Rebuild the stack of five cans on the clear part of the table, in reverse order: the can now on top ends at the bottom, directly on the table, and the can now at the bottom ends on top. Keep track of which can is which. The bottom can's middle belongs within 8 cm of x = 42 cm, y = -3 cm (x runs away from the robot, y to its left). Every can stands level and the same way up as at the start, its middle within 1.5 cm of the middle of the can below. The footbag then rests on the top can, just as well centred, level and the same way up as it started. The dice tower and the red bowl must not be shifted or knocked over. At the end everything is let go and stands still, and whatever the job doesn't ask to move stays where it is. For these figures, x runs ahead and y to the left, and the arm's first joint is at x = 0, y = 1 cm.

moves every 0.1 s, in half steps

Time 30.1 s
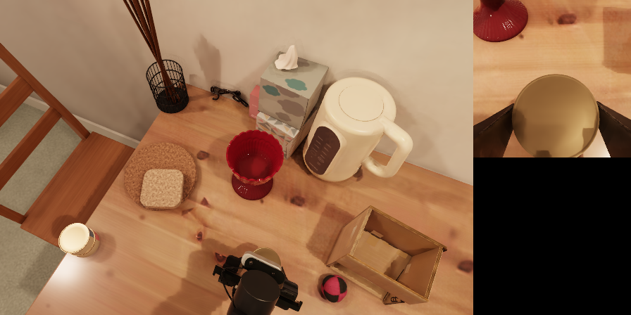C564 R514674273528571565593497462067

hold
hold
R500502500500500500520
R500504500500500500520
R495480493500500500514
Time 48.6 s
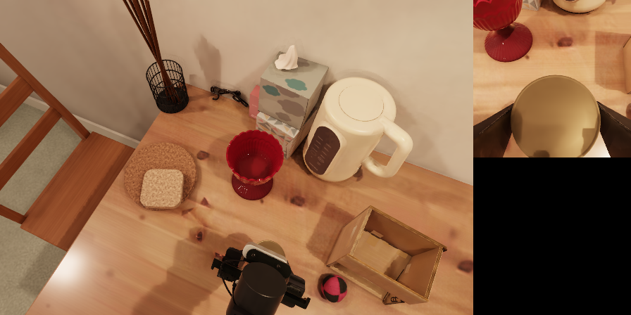C564 R514659274529571565593497462069

R500504500498500501520
R497480493498498501514
R494456487
R503436472498494501500
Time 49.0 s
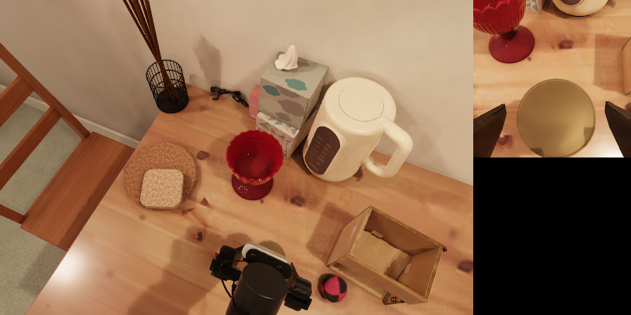C564 R514653273527571565593497464085

R511434460496490502500
R534456444493486503500
R552476434491486504500
R570512430486492504500
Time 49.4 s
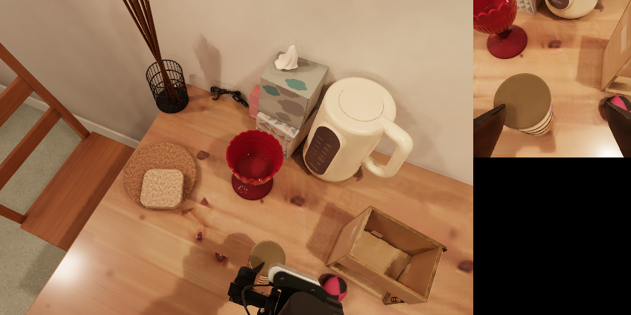C564 R523645263523573565595498469085

R581536430486498504500
R582572447487512506500
R578592464489526505500
R568608486491534504500
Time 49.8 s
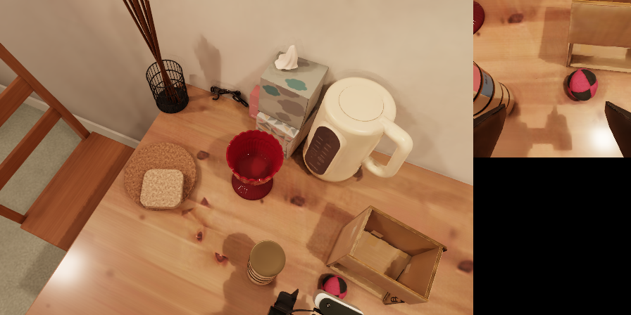C564 R538660254526579556591499459085

R563610499494540501500
R544588507498528501500
R533562510500518500500
R518530507502508499500
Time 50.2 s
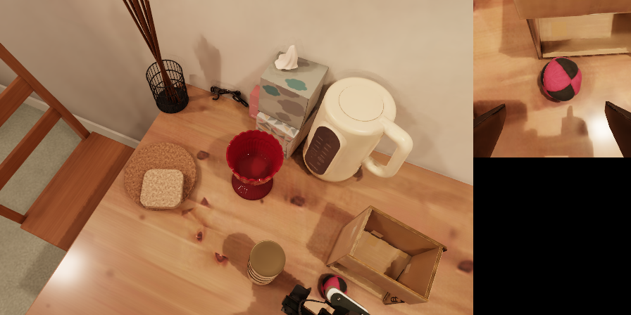C564 R545675255533580550584498446085

R506512499
hold
R500502496
hold
hold
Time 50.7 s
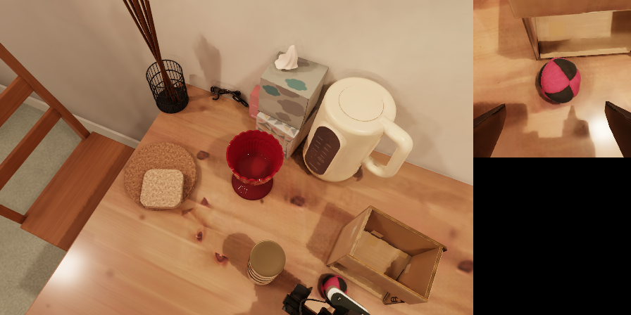C564 R546676255534580550584498446085

hold
hold
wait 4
R509516511
R518530523
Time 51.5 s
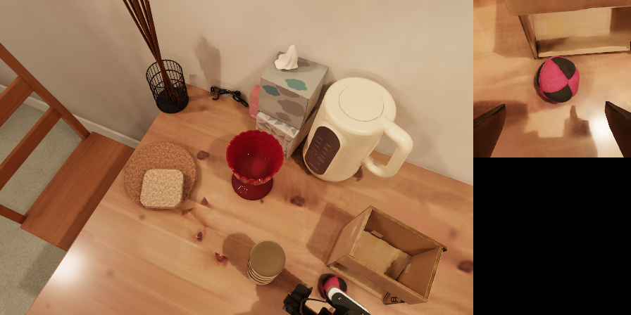C564 R547678255534580549583499445085

R529548537
R533552547
R528546540
R520534531
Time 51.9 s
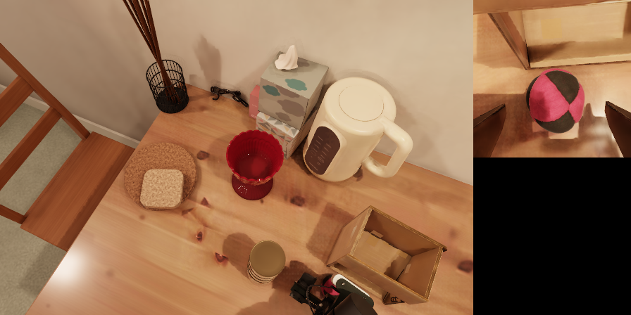C564 R552688261534581548583499445085

R514520522501500497484
R507512517501500497484
R504506509502500499460
R503502507500500500467
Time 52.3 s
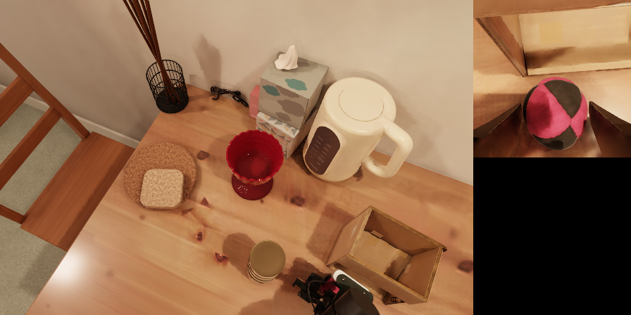C564 R553690263534580549583498444051

R502502506500500500481
R502502504500500500492
R500502504500498500492
R500502504500498500492
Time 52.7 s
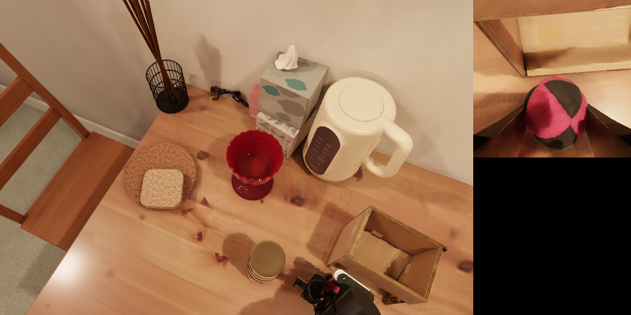C564 R553690263534581548583498444046

R500490504
R499478503
R499472503
R501468502
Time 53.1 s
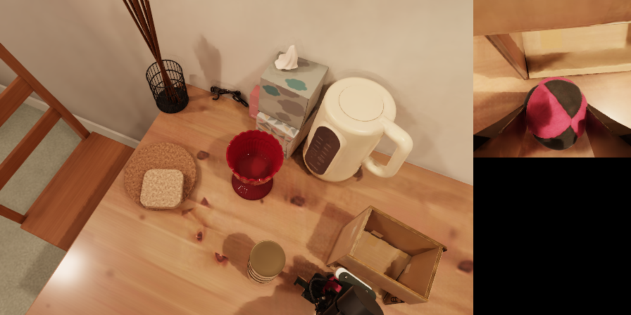C564 R553687264534581548583498444046

R501478502
R499488503
R499494503
R501492502
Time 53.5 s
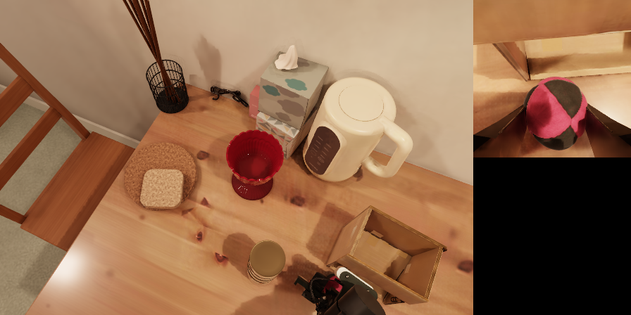C564 R553686264534581548583498444046

R501492502
R501492502
R501494502
R501496502
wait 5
